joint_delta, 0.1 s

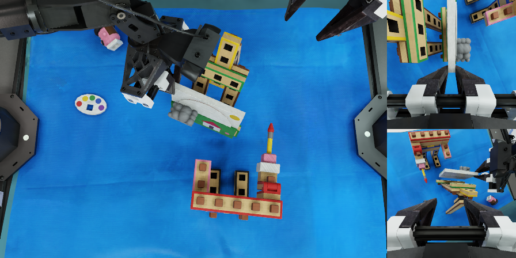R joints -38 -13 -2 38 96 -103, 89 -152 355, -42 45 -78, 38 87 30, 52. L joints 15 5 3 -18 69 43, 53 45 197, -21 -31 -93, -91 41 7, 12. Camera -163 15 770, 23 -1 -97, 0 -100 1

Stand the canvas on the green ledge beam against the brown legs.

R502507496499499502499 L506501498497492504488
